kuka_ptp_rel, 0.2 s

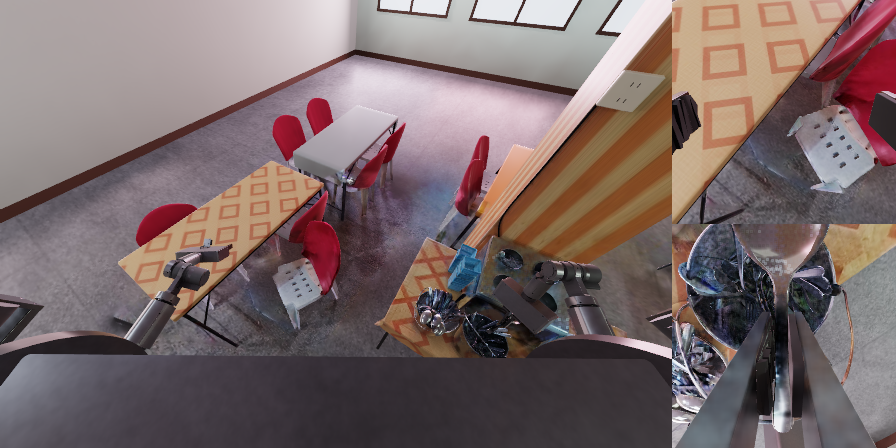R joints 86 -55 -64 -87 25 110 61, 327 -631 302, -21 1 -98, -91 -37 19, 7. L joints 82 81 -94 -81 12 44 -19, 640 536 336, 74 0 -67, 3 -100 3, 96. Torso joints 379. Base. Camera 60 -1 1200, 64 1 -77, 1 -100 0

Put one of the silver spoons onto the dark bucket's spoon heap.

R: PTP_REL {A1 3.27, A2 -0.52, A3 -4.66, A4 -1.89, A5 0.03, A6 -0.88, A7 -4.35}
R: GRIP(0.0)
SET_base({forward 0.1, left -0.1, turn_left -0.12})
